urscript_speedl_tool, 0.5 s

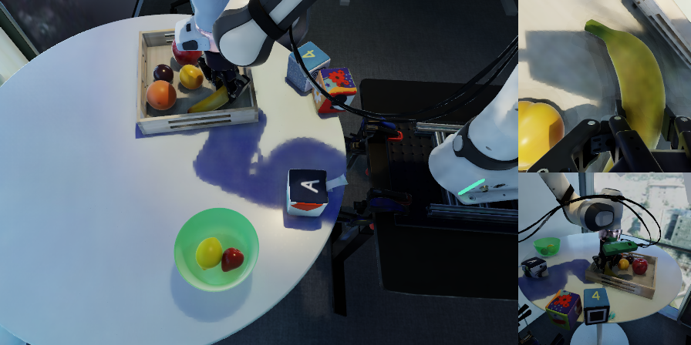R -74 652 549, 0 100 -1, 80 -1 -60, 35. Camera 676, 1 89 45, 100 -1 0

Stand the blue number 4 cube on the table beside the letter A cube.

speedl(in_tool([0.004, 0.003, -0.045, 0.00, 0.00, 0.02]), a=5)
rq_move(112)
